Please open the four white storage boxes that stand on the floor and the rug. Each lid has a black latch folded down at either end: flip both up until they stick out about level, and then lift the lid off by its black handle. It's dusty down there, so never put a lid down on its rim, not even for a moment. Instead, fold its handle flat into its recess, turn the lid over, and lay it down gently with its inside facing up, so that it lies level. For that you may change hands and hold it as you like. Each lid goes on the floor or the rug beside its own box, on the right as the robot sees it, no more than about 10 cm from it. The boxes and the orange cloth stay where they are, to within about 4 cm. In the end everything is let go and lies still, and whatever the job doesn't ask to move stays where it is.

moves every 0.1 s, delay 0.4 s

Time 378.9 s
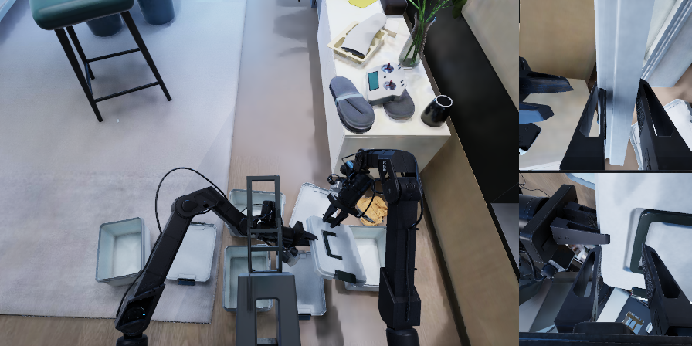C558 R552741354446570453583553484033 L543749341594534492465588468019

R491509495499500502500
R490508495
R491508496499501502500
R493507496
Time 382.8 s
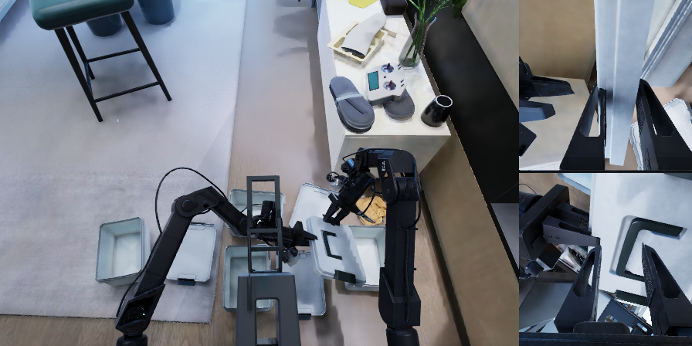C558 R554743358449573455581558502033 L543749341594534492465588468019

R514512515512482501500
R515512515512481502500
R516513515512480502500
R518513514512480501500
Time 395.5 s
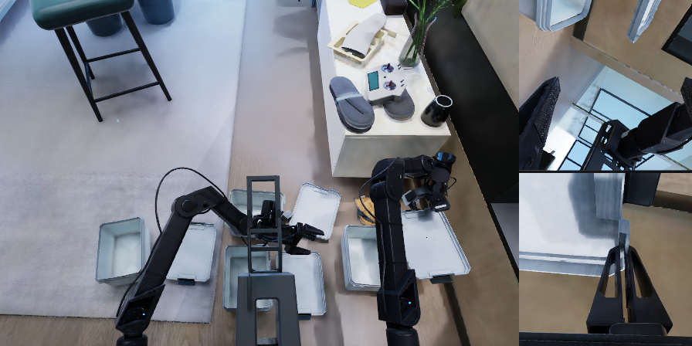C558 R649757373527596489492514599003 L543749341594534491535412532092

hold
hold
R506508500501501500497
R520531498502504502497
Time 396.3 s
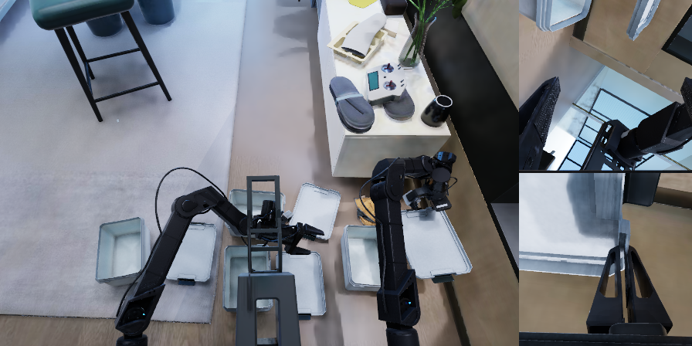C558 R652760375528596491493512599003 L543749341594534491535412532092

R504528493501502503497
R499505504
R499498507
R499498504
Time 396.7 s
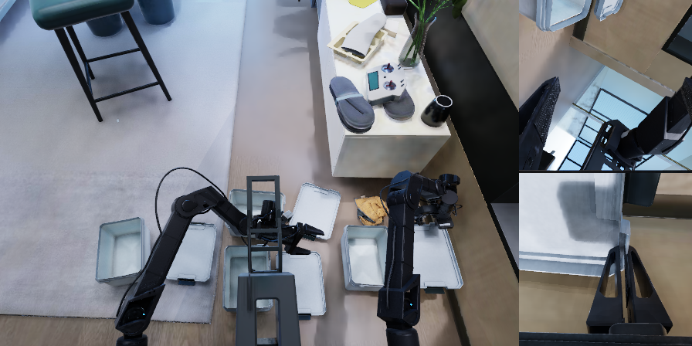C558 R664789367519598492505507600003 L543749341594534491535412532092

R499499502
R499499502
hold
hold
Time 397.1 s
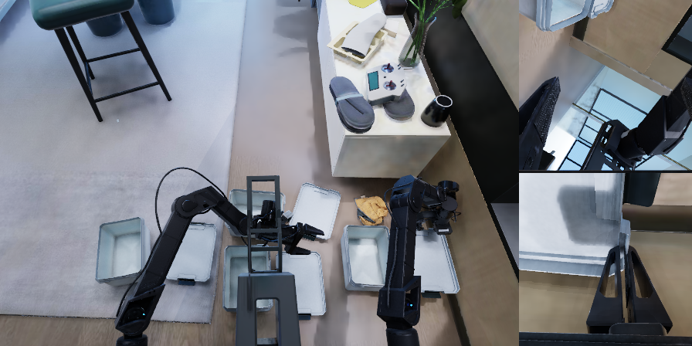C558 R664790367519598493504507600003 L543749341594534491535412532092

hold
hold
R500505500
R500511500
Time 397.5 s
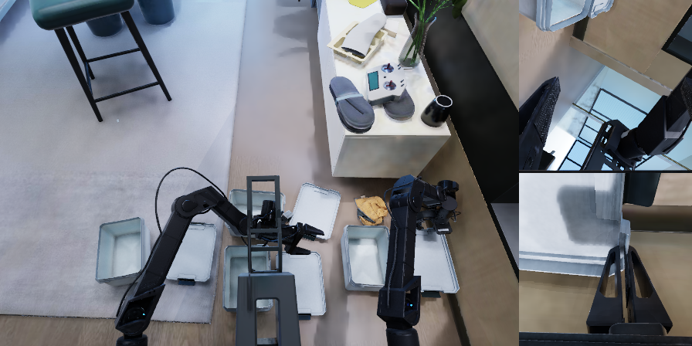C558 R664790368518598493504506600003 L543749341594534491535412532092

R500515500
R499518499
R500518497
R500517497
R500516499
R500517499
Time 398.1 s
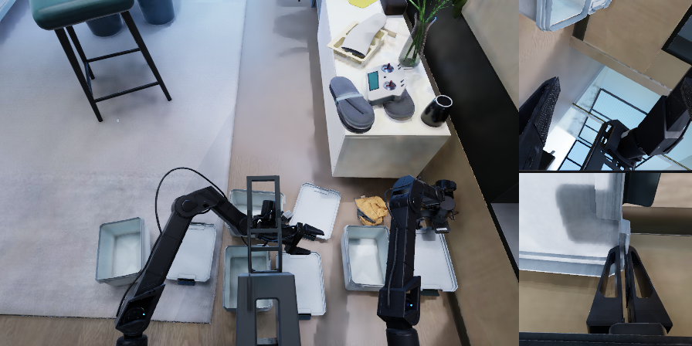C558 R664793369519598494503505600003 L543749341594534491535412532092

R500517498
R500517498
R500517498
R500517498
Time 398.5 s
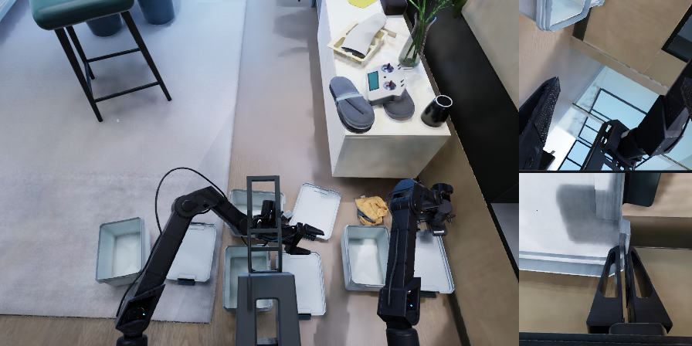C558 R664799369519598494504505600003 L543749341594534491535412532092

R499517498499500500497
R499517498
R499517498
R499517497
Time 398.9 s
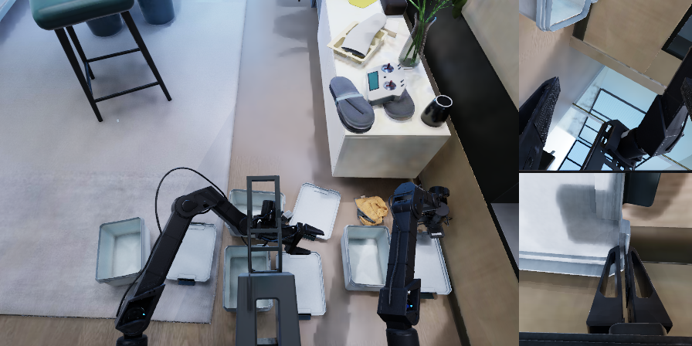C558 R664804369519598494504505600003 L543749341594534491535412532092

R500516496
R499515497
R499512497
R499509497
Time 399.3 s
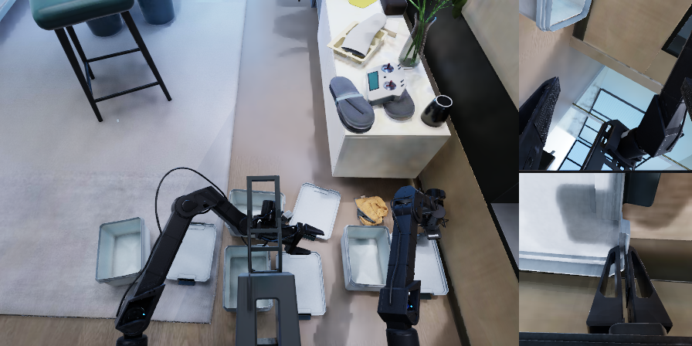C558 R664810370520598494503505600003 L543749341594534491535412532092

R499508497
R500507497
R500507497
R500507497
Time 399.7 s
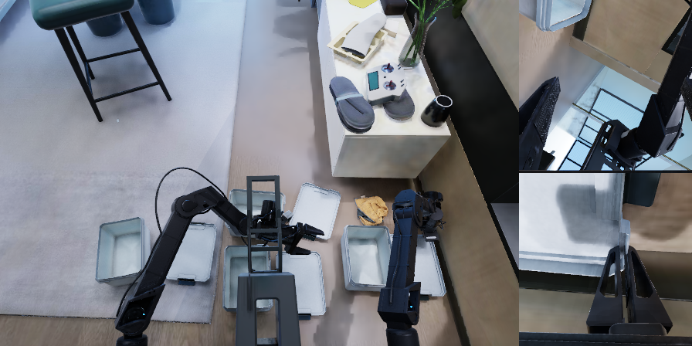C558 R664814370519598494503505600003 L543749341594534491535412532092

R500506497
R499505497
R499504497499500500521
R499504497499500500521
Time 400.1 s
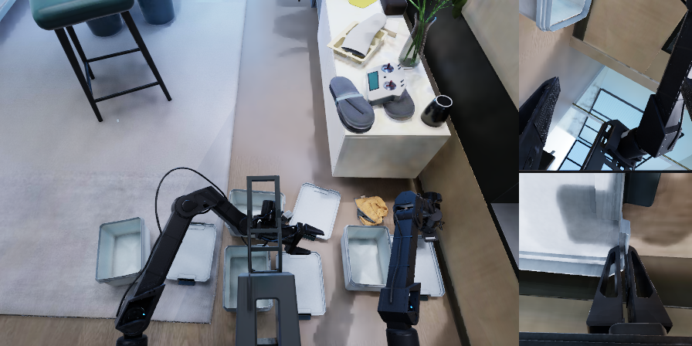C558 R665815370520598494503505600003 L543749341594534491535412532092

R499503497499500500515
R499503497
R499503497
R499502498
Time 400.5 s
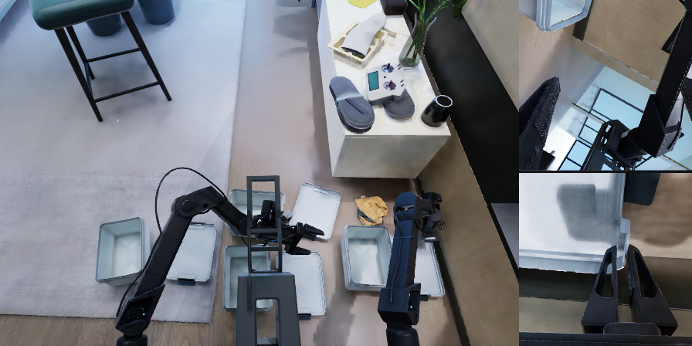C558 R665816370520598494503505600021 L543749341594534491535412532092

hold
R500494500
R500488501
R500485499
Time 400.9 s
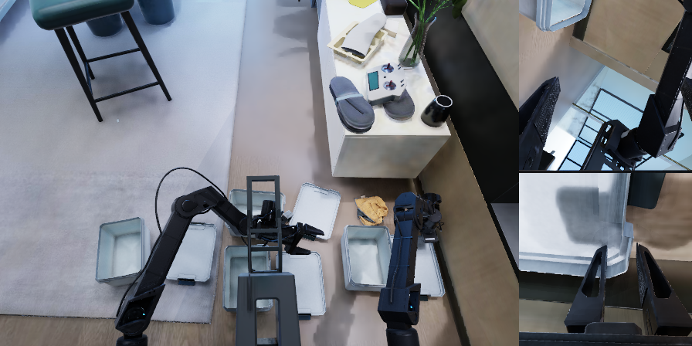C558 R664816369520598493504506600023 L543749341594534491535412532092

R501482503
R501482502501500500519
R501483501500500500519
R501483500500500499510
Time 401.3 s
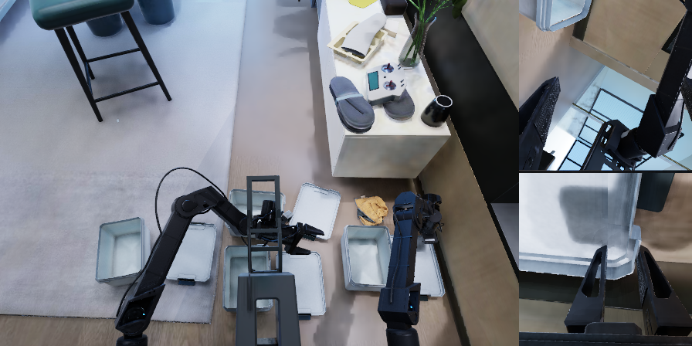C558 R664815368519598492504507600023 L543749341594534491535412532092

R501483501
R500483500
R501483501
R501483501
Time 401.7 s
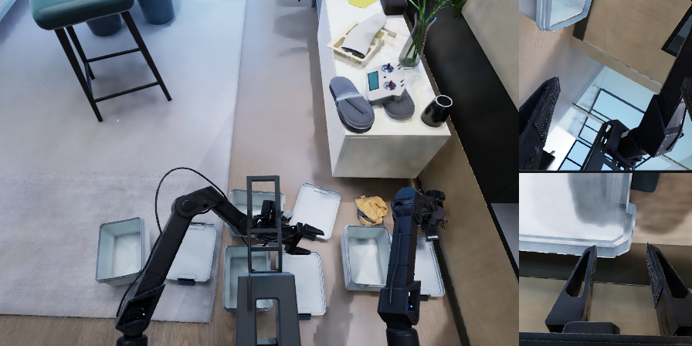C558 R664808368519598493504507600042 L543749341594534491535412532092

R500483501
R500489500
R500495500
hold
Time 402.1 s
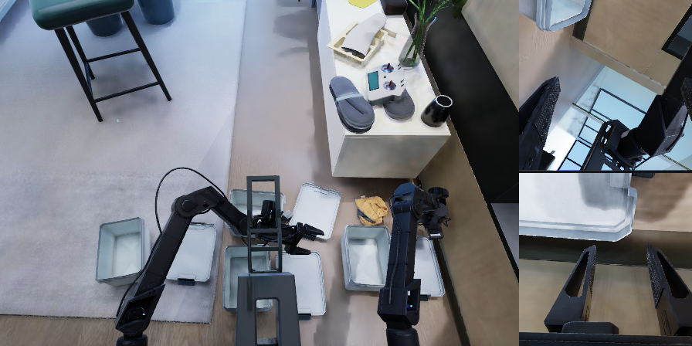C558 R664803369519598493504506600042 L543749341594534491535412532092

hold
hold
hold
hold
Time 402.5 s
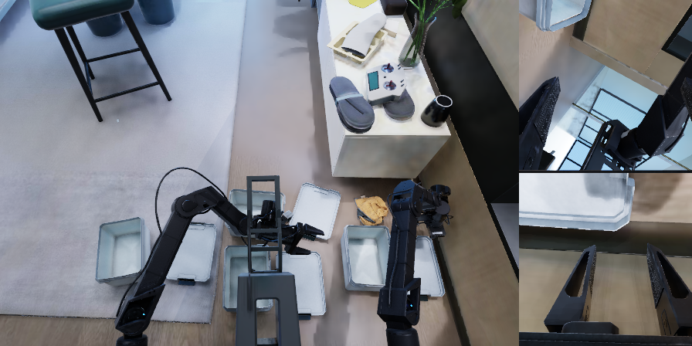C558 R664800369520598493504506600042 L543749341594534491535412532092

hold
hold
hold
hold
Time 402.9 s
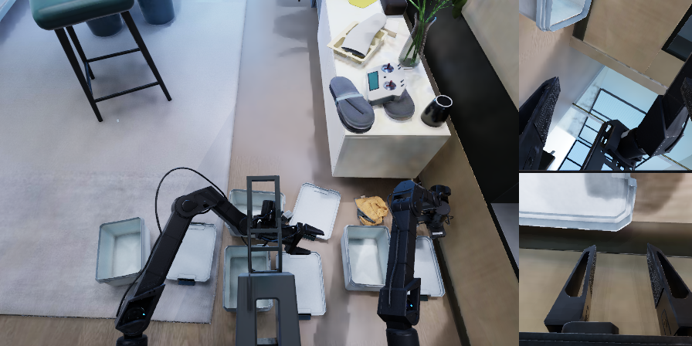C558 R664800368520598493504506600042 L543749341594534491535412532092

hold
hold
hold
hold
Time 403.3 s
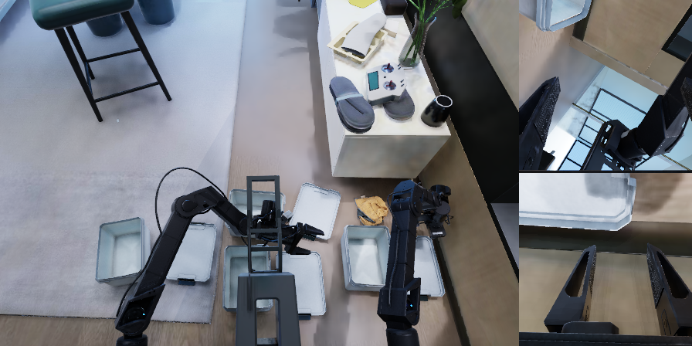C558 R664800368520598493504506600042 L543749341594534491535412532092

hold
hold
hold
hold
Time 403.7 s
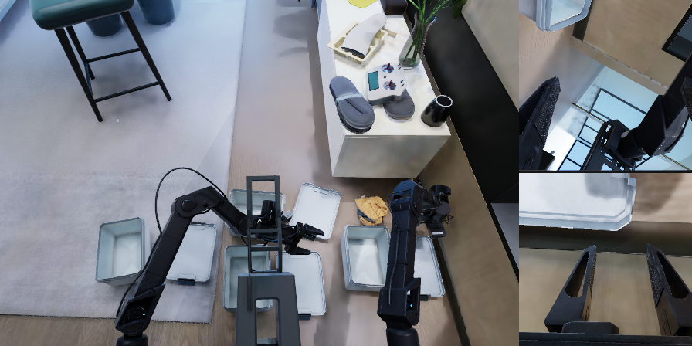C558 R664800368520598493504506600042 L543749341594534491535412532092

hold
hold
hold
hold
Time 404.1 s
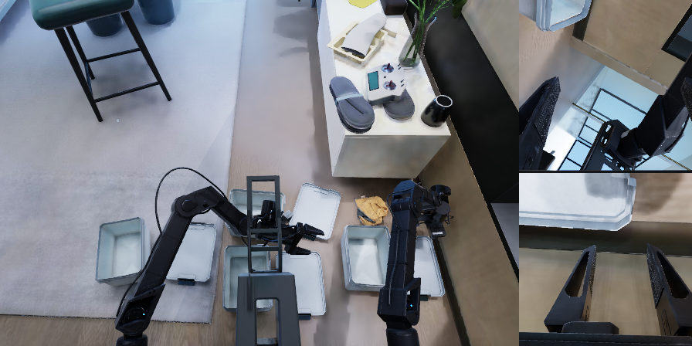C558 R664800368520598493504506600042 L543748341594534491535412532092

done
